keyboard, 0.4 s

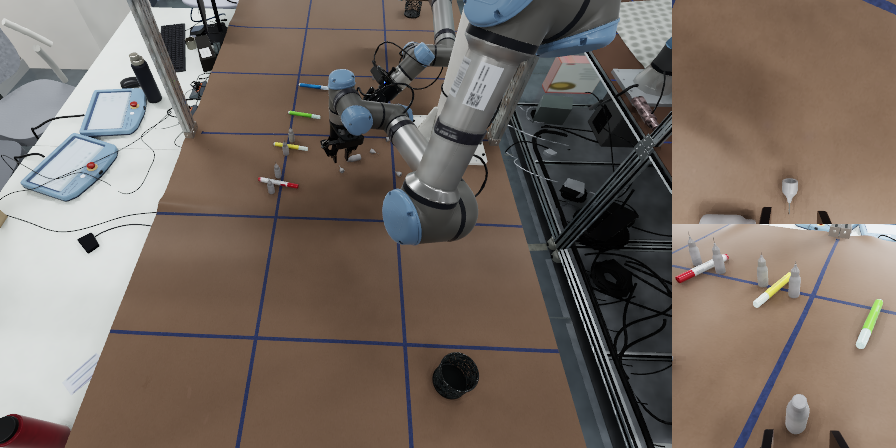R 102 951 1177, -67 71 -21, -30 0 95, 47. L 15 943 942, -1 100 0, -95 0 -32, 39. Camera 1006, 0 82 57, 100 0 0

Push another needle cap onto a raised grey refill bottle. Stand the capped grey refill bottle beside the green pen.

R> a3 f3 s1 L> d1 f4
